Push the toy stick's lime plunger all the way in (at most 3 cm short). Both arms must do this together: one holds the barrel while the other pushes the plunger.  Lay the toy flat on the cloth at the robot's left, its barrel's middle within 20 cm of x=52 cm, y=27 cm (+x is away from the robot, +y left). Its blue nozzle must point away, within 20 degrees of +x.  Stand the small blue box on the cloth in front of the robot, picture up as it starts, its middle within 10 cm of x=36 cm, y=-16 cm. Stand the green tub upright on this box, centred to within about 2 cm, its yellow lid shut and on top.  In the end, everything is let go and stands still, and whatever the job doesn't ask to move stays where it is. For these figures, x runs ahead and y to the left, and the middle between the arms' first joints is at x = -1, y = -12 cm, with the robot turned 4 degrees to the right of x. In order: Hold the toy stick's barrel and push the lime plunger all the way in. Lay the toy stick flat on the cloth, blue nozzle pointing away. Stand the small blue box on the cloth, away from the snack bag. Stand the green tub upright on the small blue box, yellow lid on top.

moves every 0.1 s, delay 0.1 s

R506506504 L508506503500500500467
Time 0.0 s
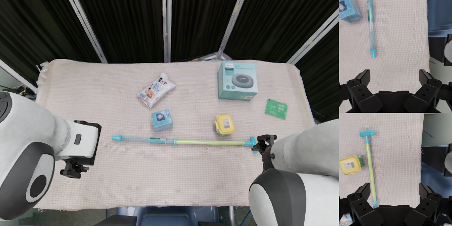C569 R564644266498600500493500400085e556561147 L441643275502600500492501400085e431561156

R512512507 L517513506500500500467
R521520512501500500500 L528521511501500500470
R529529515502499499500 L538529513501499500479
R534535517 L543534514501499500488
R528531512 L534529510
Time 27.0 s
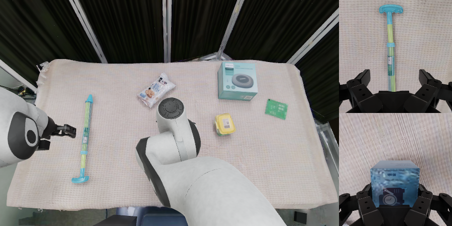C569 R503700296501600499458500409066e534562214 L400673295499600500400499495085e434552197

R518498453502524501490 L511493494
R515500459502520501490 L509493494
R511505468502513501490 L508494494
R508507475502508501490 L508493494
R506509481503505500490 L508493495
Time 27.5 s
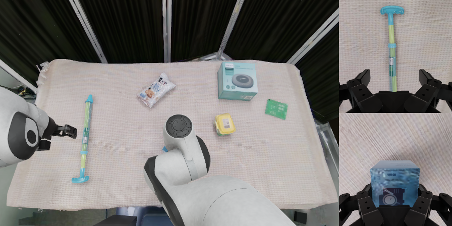C569 R507701286501600499440500420066e538559210 L400673294499600500400499495085e434552197

R504509485502504500490 L508493495
R502509486502504501490 L508493495
R501507488502503501490 L508493495e498500486
R500509490502503501490 L508493495e498500486
R500511491 L507494495
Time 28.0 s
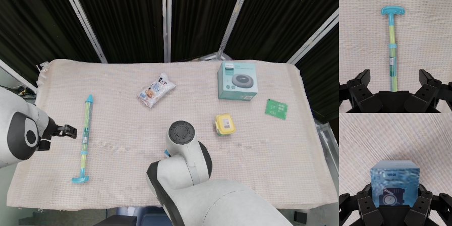C569 R509704284501600499438500422066e538559210 L401672294500600500400500495085e434552196

R500511492 L506495495
R500509492502501500519 L505496496
R501507493502500500519 L504497496
R501504493502500500519 L503497496
R501503493501500500513 L503497496
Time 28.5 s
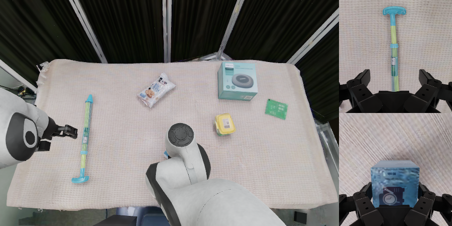C569 R508706283501600500437500422081e537559210 L402672294501600500400501496085e433552195

R501503493 L503496496
R502503493 L503496497
R502503493 L503496497
R502503493 L503497497
R502503493 L502498497
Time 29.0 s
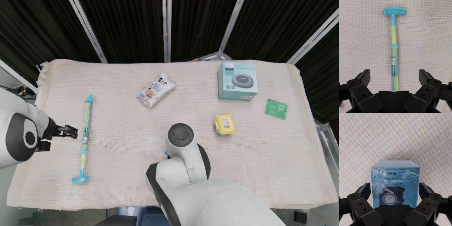C569 R508706283501600500437500422085e537559210 L402672294501600500400501495085e433552194

R501503493 L502498497
R501503493 L502498498
R501502494 L502497498
R500501495 L502497498
R499501496 L502497498
R499501496 L502497498
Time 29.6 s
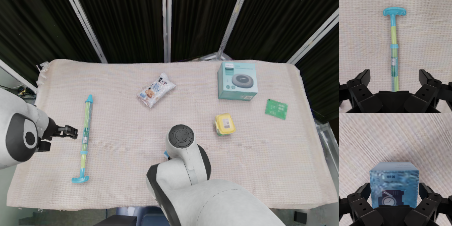C569 R509707282501600500437500422085e537559210 L402672294501600500400501495085e433552194

R499501496 L502498498
R499501496 L502498498
R500501496 L502499498
R500500497 L501499498
R500500498
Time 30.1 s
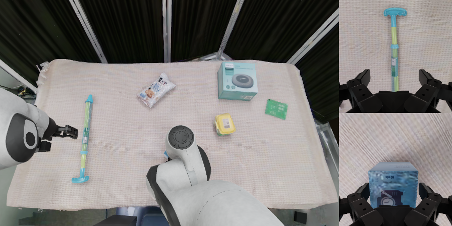C569 R508707282501600500437501422085e536559210 L402671293500600500400500495085e434552194

hold
hold
hold
hold
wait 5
R501488498
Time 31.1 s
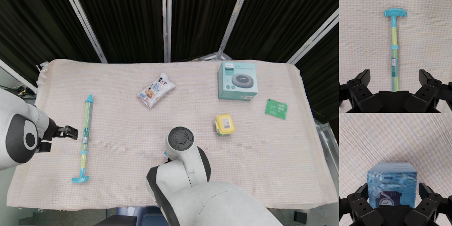C569 R508707282501600500437501422085e538559209 L402671293500600500400500494085e434552193

R501477498
R506455498
R511437497499501500500
R523442504499505501500
R532453511499509501500
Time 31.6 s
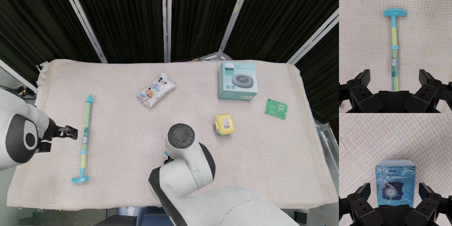C569 R509698283501600502436503423085e543556206 L402671293500600500400500494085e434552193

R541468517498512500500
R536483513498509499500
R537492517498510497500
R537496522498511497500
R541497528498513497500
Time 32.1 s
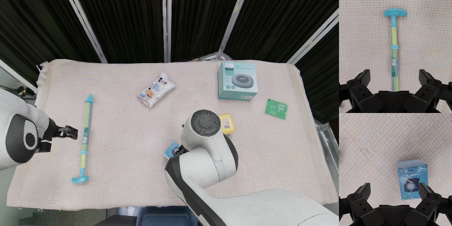C569 R521688289498600503425500434085e555554201 L402671293500600500400500494085e434552193

R535498526498511497500
R536499529497512497500
R536501530497512497500
R540502534496514496500
R534502529496511496500
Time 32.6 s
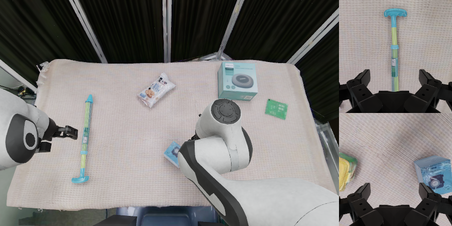C569 R533687298498600504415500447085e554554204 L402671293500600500400500494085e434552193

R536503530496511496500
R536503531497511497500
R540503534497513498500
R535503529496510498500
R536503530496509498500
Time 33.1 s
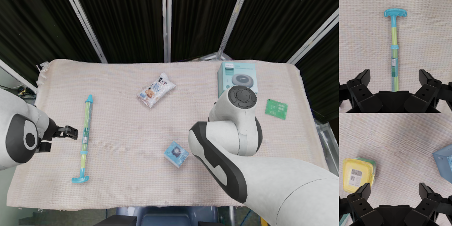C569 R544687306499600504408500462085e551556209 L402671293500600500400500494085e434552193

R537503531496508498500
R540503534496508498500
R534503529496506498500
R530511526496503498500
R524517522496500498500
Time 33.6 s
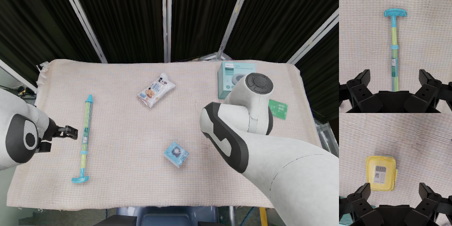C569 R557688316500600504403501475085e548560217 L402671293500600500400500494085e434552193

R520521519496498498500
R517521517496497499500
R513518515496497499500
R509516513497497500500
R506515510497497500500
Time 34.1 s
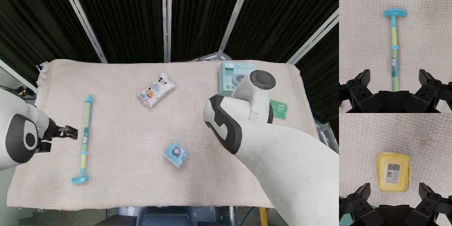C569 R563693320501600502403502476085e545563223 L402671293500600500400500494085e434552193

R503514508498497500500
R503513508498497500500
R502513508499497500500
R503513509
R504513509
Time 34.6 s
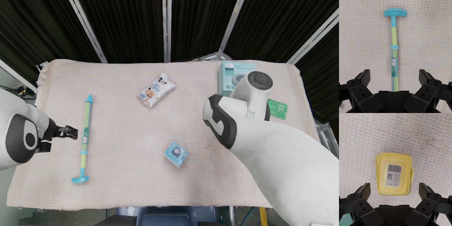C569 R563697320501600501403501476085e544565226 L402671293500600500400500494085e434552193

R504510508
R504508508
R503505509
R503504509
R503504509
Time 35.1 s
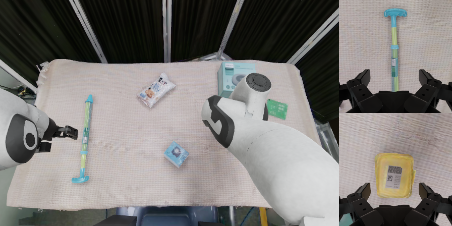C569 R563699320501600501403502476085e543566227 L402671293500600500400500494085e434552193

R503504508
R503504508
R503504507
R502503506
R501503505
R501502504
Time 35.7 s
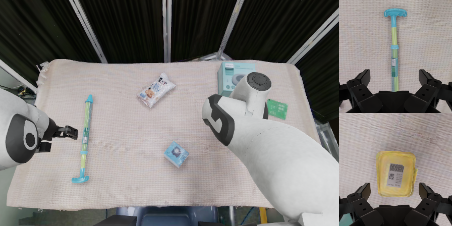C569 R564699321501600501403502474085e543566228 L402671293500600500400500494085e434552193

R501502502
hold
hold
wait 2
R498499501499501501500
R496500500500503502500
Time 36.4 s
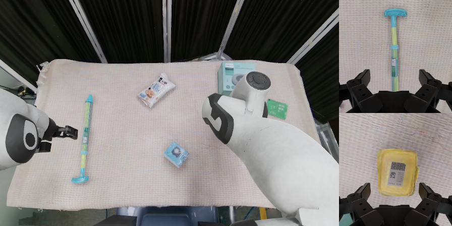C569 R564700322501600501404502474085e543567229 L402671293500600500400500494085e434552193

R496507499
R497515499
R499522499
R501527500
R502526502
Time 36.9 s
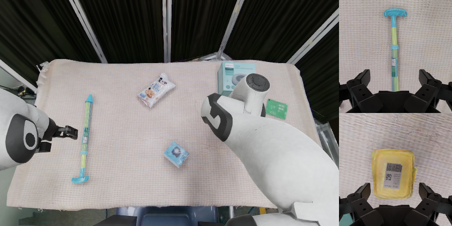C569 R562703322499600501403499476085e543569231 L402671293500600500400500494085e434552193

R502522503
R502514503501499499460
R501507504501499499460
R501502504501500499460
R500499503501500499460
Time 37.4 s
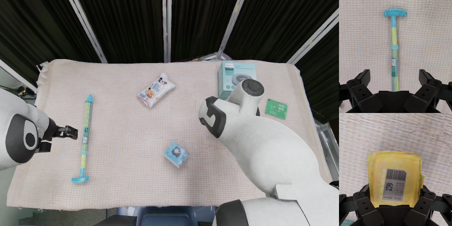C569 R563710321499600500403499476069e541572235 L402671293500600500400500494085e434552193

R499489501501500499460
R497479500501500500460
R493458496501498500460
R489439491501496499490
R477428480500491500490
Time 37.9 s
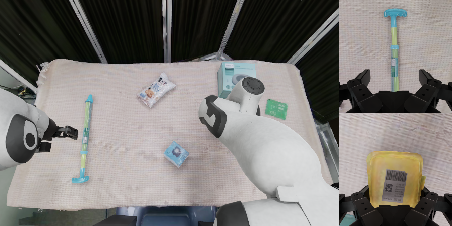C569 R562705323501600501404501473069e542570232 L402671293500600500400500494085e434552193

R465426469499487501490
R469446467499490501490
R467465461498491501490
R468480458498491500490
R465488456498489500490
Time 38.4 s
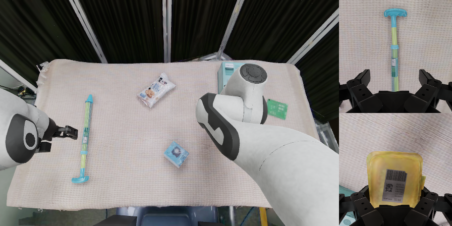C569 R551686319500600502409501458069e547560218 L402671293500600500400500494085e434552193

R473492464498492500490
R470492464499492500490
R468493464499491500490
R463493461499490500490
R470493467500493500490
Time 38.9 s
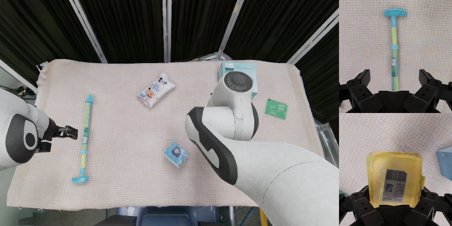C569 R539685310500600500416500446069e548557212 L402671293500600500400500494085e434552193

R469493466500492500490
R468493466500491500490
R464494463500489500490
R472495469500492500490
R471495467501492500490
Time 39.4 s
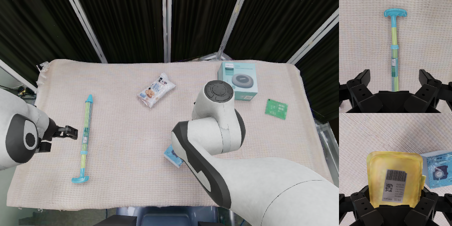C569 R527684303499600499423499436069e549556208 L402671293500600500400500494085e434552193

R470494467501491499490
R465494464501489499490
R472494469501492500490
R472497469501493500490
R475499470501495500490
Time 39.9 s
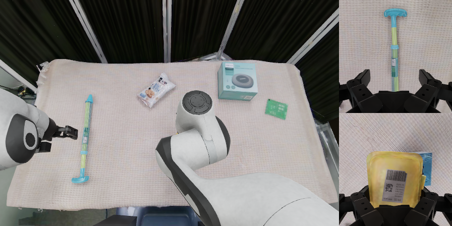C569 R513684295499600499433499426069e549555204 L402671293500600500400500494085e434552193

R476501471501496499490
R477501473501496499490
R485500479
R493504484
R498508488
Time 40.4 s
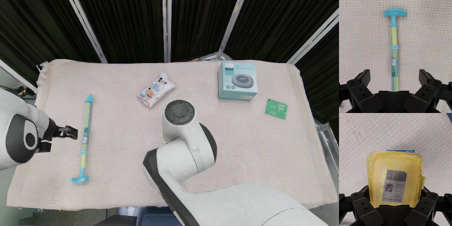C569 R505685289500600498438498422069e548555203 L402671293500600500400500494085e434552193

R500511489
R500512490
R498513491
R498511492
R498511492
